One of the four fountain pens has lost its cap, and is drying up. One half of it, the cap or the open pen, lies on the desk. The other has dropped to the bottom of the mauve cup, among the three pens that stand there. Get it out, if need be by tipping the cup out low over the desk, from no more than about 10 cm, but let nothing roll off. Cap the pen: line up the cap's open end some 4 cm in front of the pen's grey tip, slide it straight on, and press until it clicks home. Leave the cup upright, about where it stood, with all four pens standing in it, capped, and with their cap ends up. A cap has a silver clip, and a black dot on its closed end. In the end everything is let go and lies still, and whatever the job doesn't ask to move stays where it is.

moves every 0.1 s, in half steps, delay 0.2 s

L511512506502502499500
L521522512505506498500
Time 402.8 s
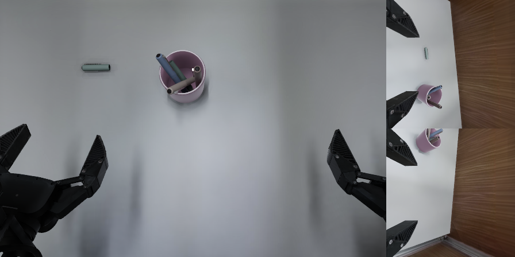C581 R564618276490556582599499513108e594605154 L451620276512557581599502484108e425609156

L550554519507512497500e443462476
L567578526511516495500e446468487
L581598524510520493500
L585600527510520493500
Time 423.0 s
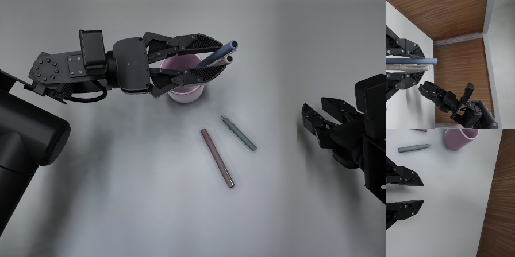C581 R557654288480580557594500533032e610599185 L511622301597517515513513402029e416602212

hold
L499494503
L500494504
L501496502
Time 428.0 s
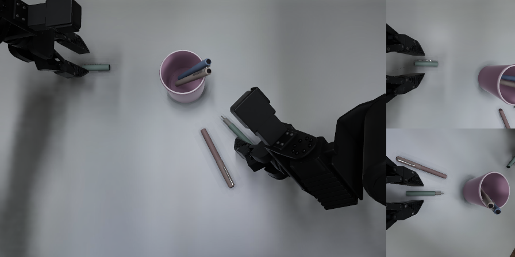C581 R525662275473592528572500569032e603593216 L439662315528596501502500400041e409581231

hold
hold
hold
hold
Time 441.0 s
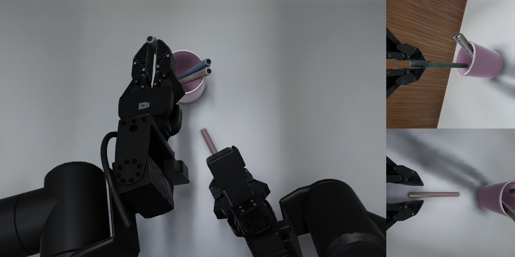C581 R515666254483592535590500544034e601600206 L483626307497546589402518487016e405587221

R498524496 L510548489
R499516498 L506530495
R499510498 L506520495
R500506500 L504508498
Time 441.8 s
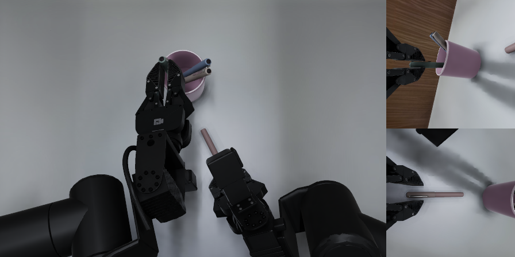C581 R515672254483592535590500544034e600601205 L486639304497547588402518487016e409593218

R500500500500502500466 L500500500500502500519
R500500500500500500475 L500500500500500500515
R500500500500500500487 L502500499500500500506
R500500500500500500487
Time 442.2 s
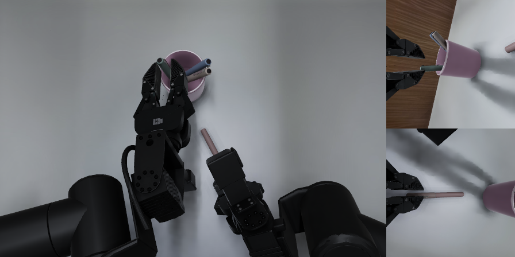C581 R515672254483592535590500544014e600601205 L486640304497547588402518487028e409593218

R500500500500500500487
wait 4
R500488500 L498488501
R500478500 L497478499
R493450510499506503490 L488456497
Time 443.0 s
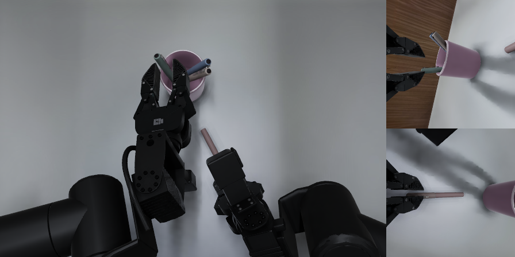C581 R515672254483592535590500544014e600601205 L486639304497547588402518487033e408593218

R491428515496512506490 L480438496
R471412533490526518490 L451446489502508499500
R459408545486538526490 L428466482502514499500
R454412554481542531490 L409486478500512500500
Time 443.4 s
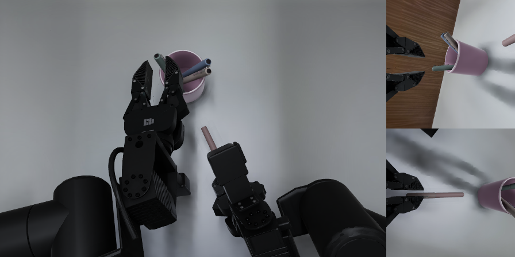C581 R513662254482593532593505537014e599601207 L483631302498547588402518489033e403588218

R457420550479544532490 L414490476500512500500
R462428552477544532490 L411496475498512501500
R464432547475540536490e496488526 L415498473498512501500
R471440546473540537490e506482528 L436498481500508500500
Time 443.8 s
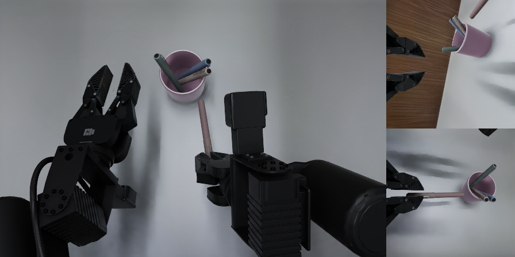C581 R504645263470592524595529505014e594602210 L465627298508547588402518499033e387574207

R479442549474538534490 L458500486500504500500
R480448547472538535490 L483500492
R479450545470536536490 L496500495
R483458541466534537490e505492511
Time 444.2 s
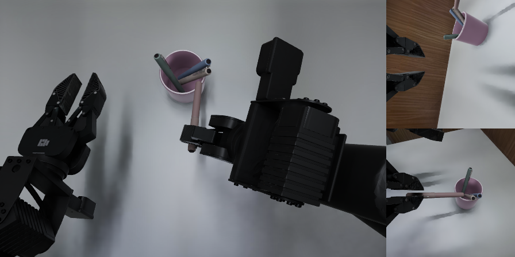C581 R498634270455588517584548475014e593601214 L454627295512546588402518504033e379564198

R486462542466534537490e512488512
R500470544466532531490
R496472539462530533490
R498476538460530534490
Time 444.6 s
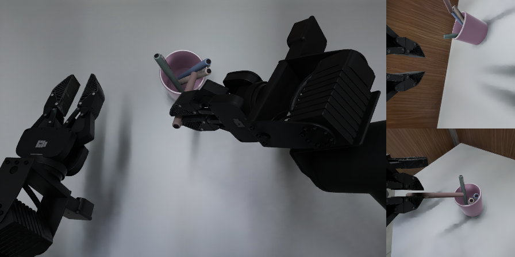C581 R493624279433574510555558439014e592601214 L454627294512547588402518504033e379563197

R501482537460530534490e480514489
R506488537458530533490
R510492535457530531490
R511496533458528528490
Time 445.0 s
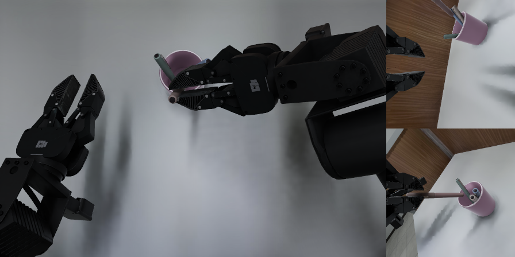C581 R493620286419558506526545415014e587604213 L454627294512547588402518504033e379563197

R513500529457524526490e453520489
R511500524469518519490e456518491
R505498515479512512490
R505500506489506505490
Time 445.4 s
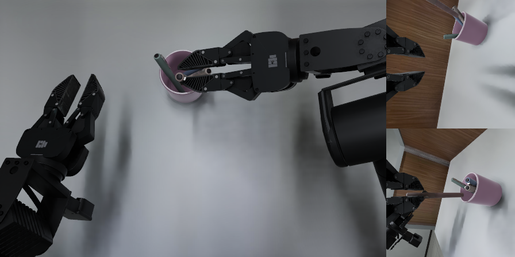C581 R495619292410543506503520402014e581607211 L454627294512547588402518504033e379563197

hold
hold
hold
hold
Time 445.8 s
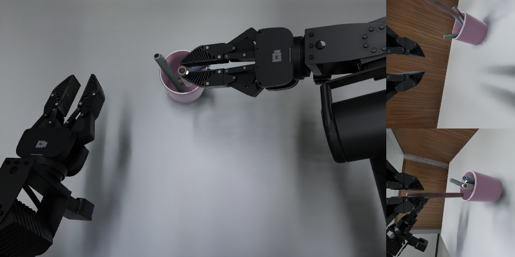C581 R495619294409541507499513401014e578608211 L454627294512547588402518504033e379563197

R501508502
R499518503
R501544506
R502564508
R502574505
R501572506e481506498
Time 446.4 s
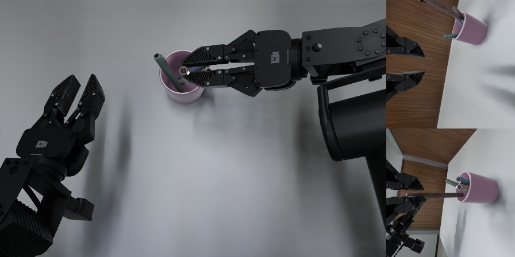C581 R496625295409540507498514401014e577608210 L454627294512547588402518504033e379563197

R501560506e480504500
R500546504
R502530505
R502518505
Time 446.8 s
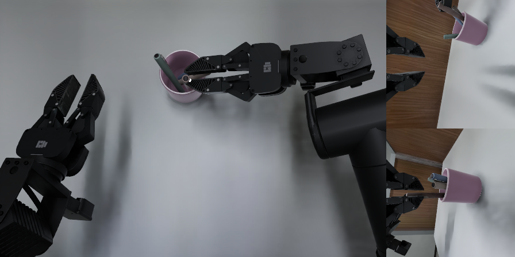C581 R496638296409540507499513401014e575609210 L454627294512547588402518504033e379563197

R500506504
hold
hold
hold
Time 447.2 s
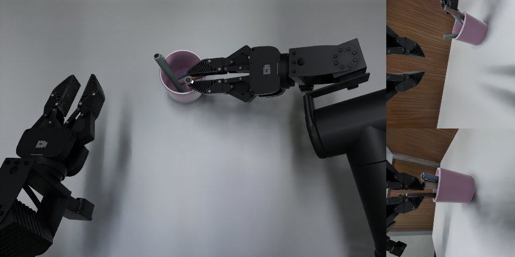C581 R496641297409540507498513401014e574609210 L454627294512547588402518504033e379563197

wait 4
R500500500500500500518
R500500500500500500518
R500500500500500500515
R500500500500500500506
hold
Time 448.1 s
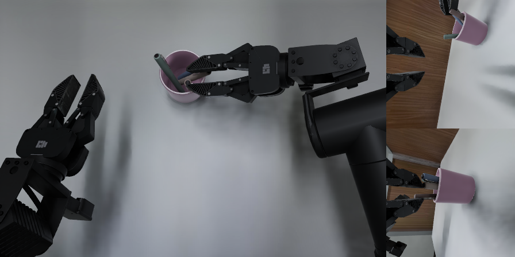C581 R496641297409540507498513401027e574609211 L454627294512547588402518504033e379563197

hold
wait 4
R502490499
R503480497
R511458491
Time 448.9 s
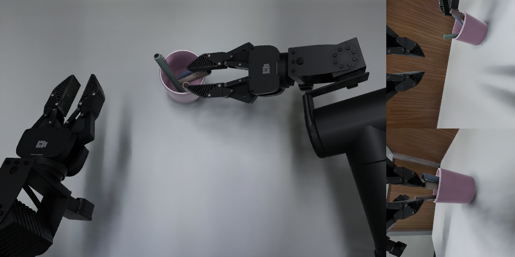C581 R496641297409540507498513401030e575609211 L454627294512547588402518504033e379563197

R519444489
R532442479
R542446467
R552462459
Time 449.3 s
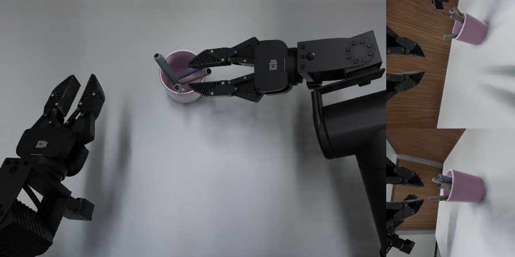C581 R497633296409541507499513401030e576609210 L454627294512547588402518504033e379563197

R554470454
R542484463
R529490476
R514496487
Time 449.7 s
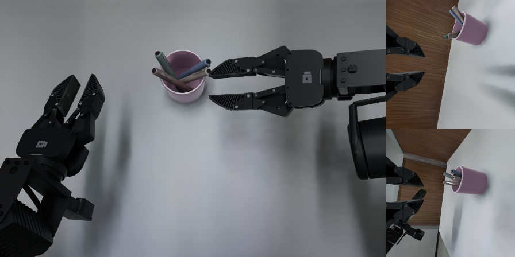C581 R507624287409540507499514401030e583610202 L454627294512547588402518504033e379563197

R507500497
R504502498
R504500498
R504500498
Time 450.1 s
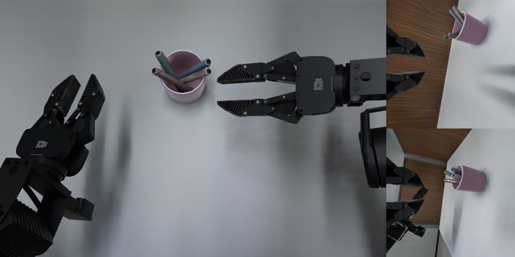C581 R509623285409540507498514401030e585610200 L454627294512547588402518504033e379563197

R504500498
R504500498
hold
hold
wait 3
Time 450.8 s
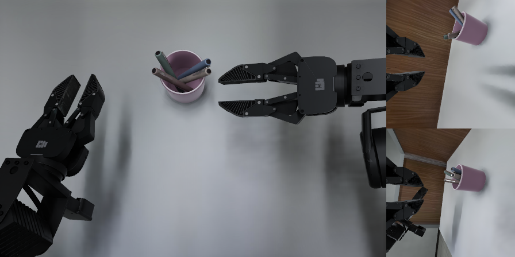C581 R509623285409540507498513401030e585610200 L454627294512547588402518504033e379563197

hold
hold
hold
hold
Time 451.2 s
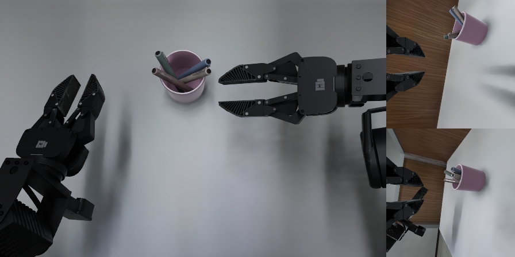C581 R509623285409540507498513401030e585610200 L454627294512547588402518504033e379563197

hold
hold
hold
hold
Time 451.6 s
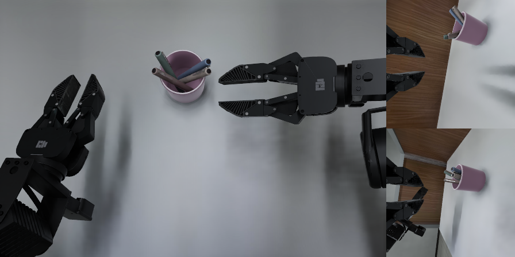C581 R509623285409540507498513401030e585610200 L454627294512547588402518504033e379563197

done
